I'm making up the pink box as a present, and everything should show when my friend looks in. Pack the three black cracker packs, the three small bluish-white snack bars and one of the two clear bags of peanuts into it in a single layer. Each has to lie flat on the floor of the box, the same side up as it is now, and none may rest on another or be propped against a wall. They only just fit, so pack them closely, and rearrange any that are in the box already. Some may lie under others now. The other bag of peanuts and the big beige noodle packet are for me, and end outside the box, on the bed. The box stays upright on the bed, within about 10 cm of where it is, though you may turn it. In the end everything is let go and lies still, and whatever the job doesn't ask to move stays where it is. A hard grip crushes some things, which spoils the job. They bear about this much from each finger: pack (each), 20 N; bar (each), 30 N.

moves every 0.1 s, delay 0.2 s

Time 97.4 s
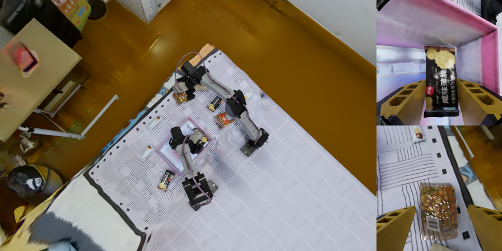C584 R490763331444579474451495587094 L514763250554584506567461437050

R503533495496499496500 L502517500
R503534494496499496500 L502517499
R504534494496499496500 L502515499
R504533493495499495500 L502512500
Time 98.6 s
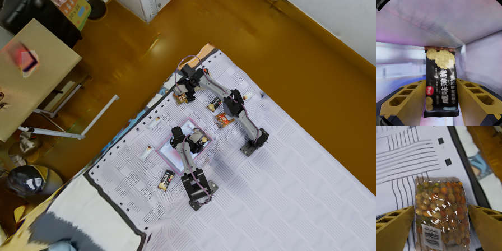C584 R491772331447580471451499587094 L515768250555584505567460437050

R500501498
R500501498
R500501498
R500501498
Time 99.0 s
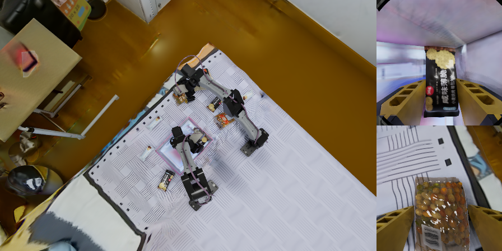C584 R490772331447580471451499587094 L515768250555584504567460437050

R501501498
R501501498
R501501498
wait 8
L498499501
L497498503
R501500499500501500483 L497498502500500500510
R501500499500501500483 L498498500500499500510
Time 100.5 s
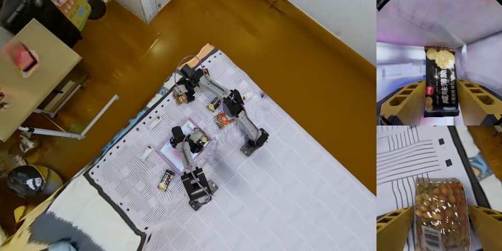C584 R490772330447580471451499587094 L514768250555584504566460437050

R502500499500501499490 L499499498499499500507
R502500500500501499493 L499499497
R502500500500501498493 L499499498
R502500500500501498493 L499499498
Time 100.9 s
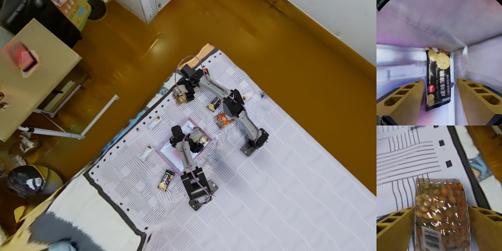C584 R490772330446579470450499587085 L514768251555584505566460437059

R502500500 L499500498
R502500500
R502500500 L502501497500500500475
R502500500 L504502495500500500475
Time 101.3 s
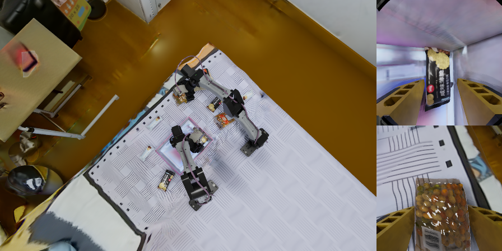C584 R490772330446579470450499587085 L514768251555584504566460437059

R502500500 L506502493500500500486
R502500500 L506502492
R502500500 L505500496
R502500500 L505498497
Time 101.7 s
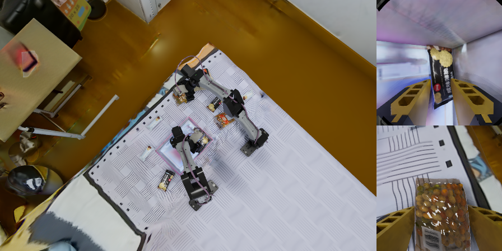C584 R490772330446579470450499587085 L515769249555583503566458437036

R502500500 L504497498
R502500500 L504496499
R502500500 L503496499
R502500500 L503496499
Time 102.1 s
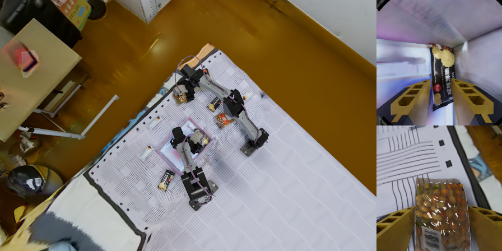C584 R490772330446579470451499587085 L515770248555583503566459437036

R502500500 L503495499
R502500500 L503496499
R502500500 L503497500
R502500500 L503499500
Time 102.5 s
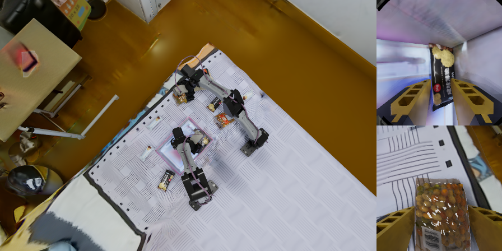C584 R490772330446579471451499587085 L515769248554584504567460437036

R502500500 L502500500
R502500500 L502500499
R502500500
R502500500
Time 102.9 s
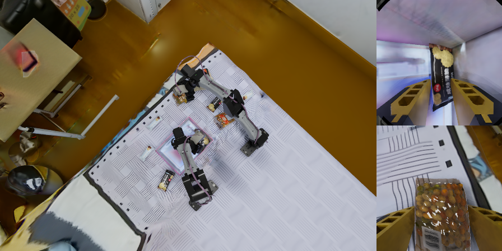C584 R490772330446579471451499587085 L516769248554584504567460437036

R502500500
R502500500
R502500500 L501496502
R502500500 L501493504
R502497500 L500485505
R502495500 L498478506
R502487500 L497469506
R502479500 L496463505
R501469498 L494452505
R497461499501499502490 L493443504
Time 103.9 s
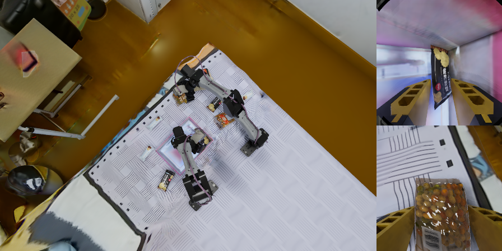C584 R491772329449581470451502587085 L516763249554584503566459437036

R493456497501498505490 L491442503
R490453495501498507490 L491444500
R492459490500498506490 L491448497
R492465492500498506490 L492464496
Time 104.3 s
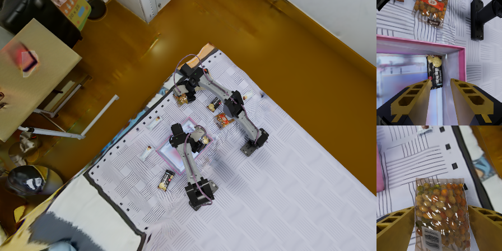C584 R492765326453582468451506587084 L515746252554584505566461436036

R490453488501498508490 L474467493503499501525
R488442483501497510490 L457468490508498503525
R489438481501497510490 L445475491511497505514
R488434481502497512490 L444484491512499507500
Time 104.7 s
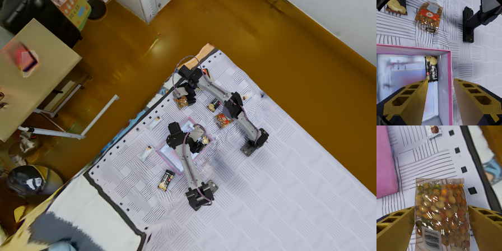C584 R493763320458583463449513585084 L510736250555584506567461437059

R488433482502497513490 L450493490511501507500
R488441490502498513490 L463497493509503507500
R490445488501499513490 L460499494509503508500
R489448486500498513490 L456500495509502509500
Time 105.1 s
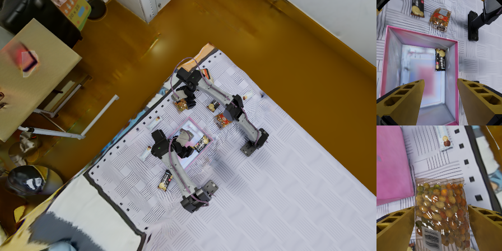C584 R493754313460583461447514583084 L495732247552584518571469437059

R489445481500498513490 L448500494509501510500
R487447485500498514490 L455502495507501509500
R488448482499498513490 L455505495506502508500
R490450479498498511490 L453509494505502507500
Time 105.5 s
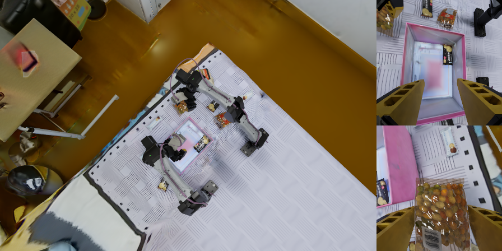C584 R492749308461583459445515582084 L484730245546585527574480436059

R490451476498498510490 L446509493506501508500
R489452481499498512490 L455508493505501507500
R488451479499498512490 L456508493505502508500
R489451477498498512490 L454507494505502508500
